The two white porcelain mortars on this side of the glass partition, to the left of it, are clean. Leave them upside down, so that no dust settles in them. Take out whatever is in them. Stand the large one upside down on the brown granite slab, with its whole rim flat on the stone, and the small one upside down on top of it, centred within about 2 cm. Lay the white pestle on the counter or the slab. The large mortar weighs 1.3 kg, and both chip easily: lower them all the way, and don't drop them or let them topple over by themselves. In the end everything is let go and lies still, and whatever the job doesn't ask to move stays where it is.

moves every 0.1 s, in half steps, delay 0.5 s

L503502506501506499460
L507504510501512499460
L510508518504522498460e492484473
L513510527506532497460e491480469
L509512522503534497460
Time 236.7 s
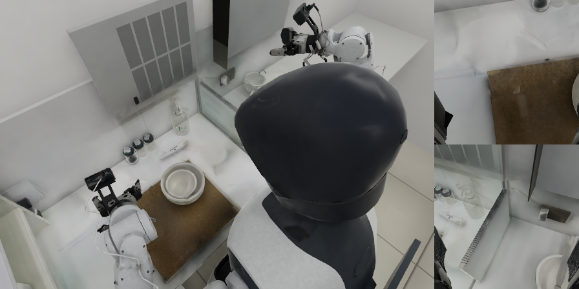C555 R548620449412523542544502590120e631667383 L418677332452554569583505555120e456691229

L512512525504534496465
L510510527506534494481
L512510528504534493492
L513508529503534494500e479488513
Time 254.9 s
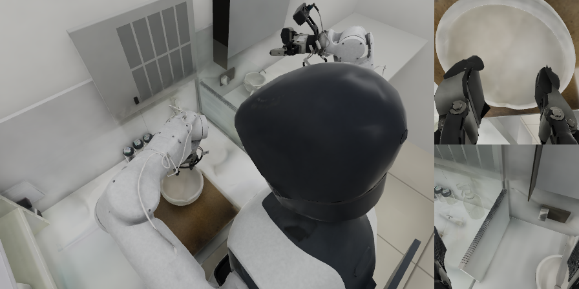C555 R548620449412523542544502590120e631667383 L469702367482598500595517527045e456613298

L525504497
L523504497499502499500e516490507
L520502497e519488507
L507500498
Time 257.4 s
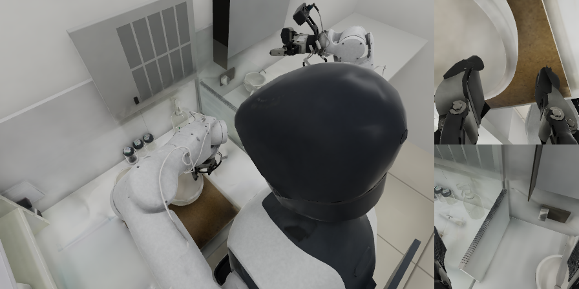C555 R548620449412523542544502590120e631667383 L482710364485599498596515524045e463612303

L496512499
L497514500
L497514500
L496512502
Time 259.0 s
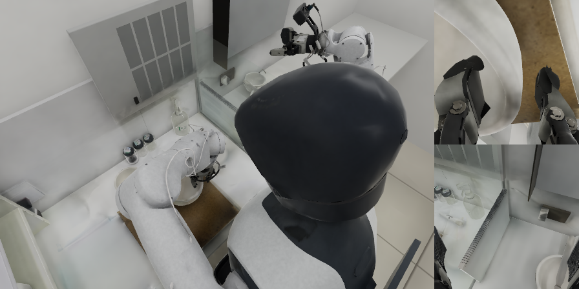C555 R548620449412523542544502590120e631667383 L481720363485599497596515524045e464616305

L501500499500500500482
hold
hold
hold
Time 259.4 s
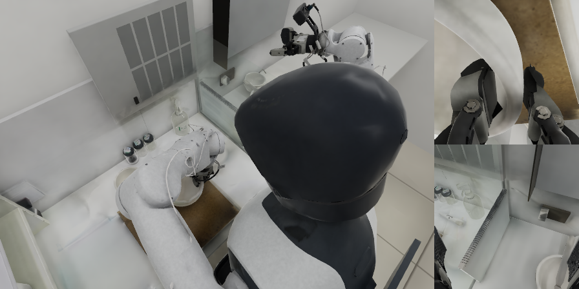C555 R548620449412523542544502590120e631667383 L481720363485599497596515525019e464616305

hold
Le480522495
Le463546489
Le459558488
Le460564487
Le461574485
L503500500500494497490e464584482
L503500500500494494490e471576484
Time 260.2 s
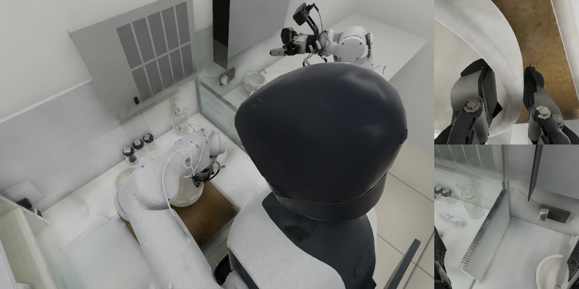C555 R548620449412523542544502590120e631667383 L481720363484599497596516524019e461620305

L504500498500494494490
L501500496500494497490
L498500493499494499490
L498500493499494499490
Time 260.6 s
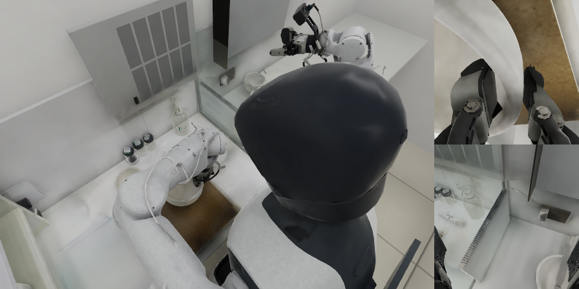C555 R548620449412523542544502590120e631667383 L481720363483598498596517522019e456629303

L497500494499494499490
L494500494
L494500494
L494500494
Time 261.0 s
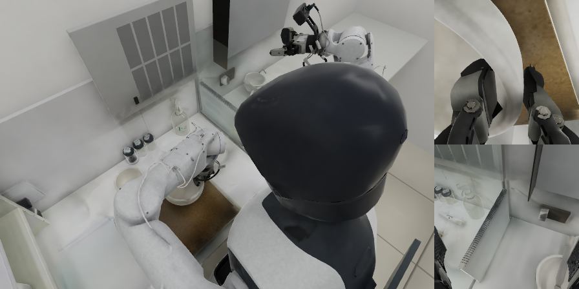C555 R548620449412523542544502590120e631667383 L481720364485599498596515522019e454634302

L494488497
L497478500500496500490
L502452521508490491490
L504432542517486485490e486476486
L501430562524484481490e484482485
L494436572526484481490
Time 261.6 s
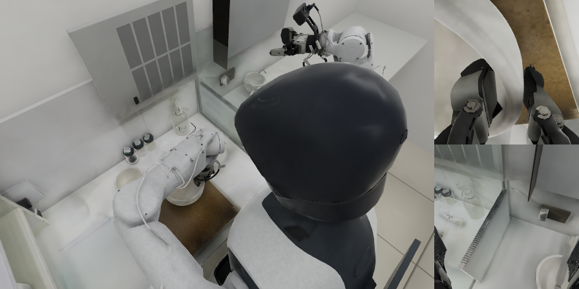C555 R548620449412523542544502590120e631667383 L482720364486599498596514523019e453634301

L496446574529480478490
L501454568528480477490
L498460557526482475490
L493462551525482474490
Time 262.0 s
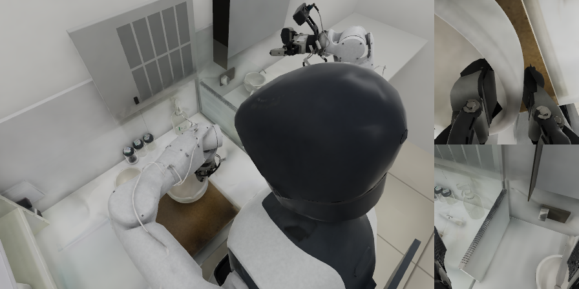C555 R548620449412523542544502590120e631667383 L486712369498600505595500530021e452633300

L490464540523480473490e474542469
L488466533521480473490e474544467
L479468522521480476490
L478470517521480473490
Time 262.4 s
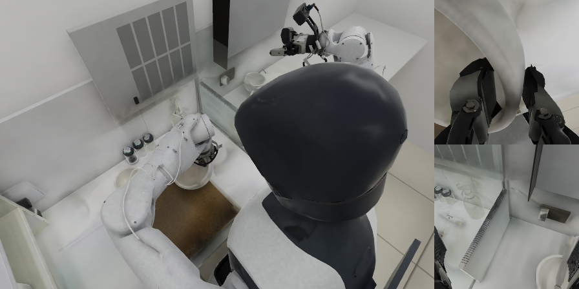C555 R548620449412523542544502590120e631667383 L489704383514596525589477538021e448637297

L480472509519480471490
L478472506521480473490
L473472502522478474490e482556441
L470474499522478474490e485554438
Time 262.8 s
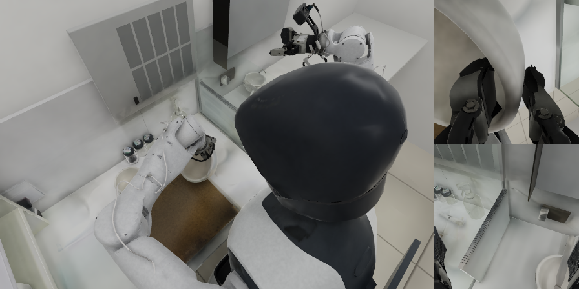C555 R548620449412523542544502590120e631667383 L491700390529586542576453544021e444646291

L469474492524480478490
L470474491524480478490
L471474486524478478481
L470472485528478480482
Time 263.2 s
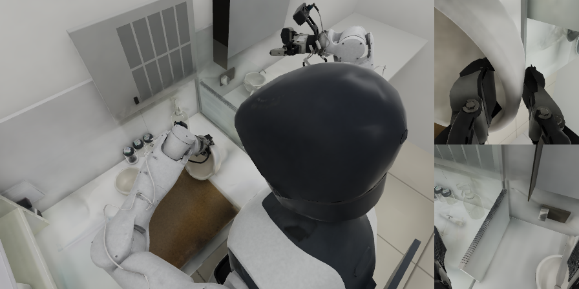C555 R548620449412523542544502590120e631667383 L492697391540572557556431547021e441658282

L468474481528478482482e507554423
L468476475528478485490e511548425
L471474470532478489490
L472472465534476491490
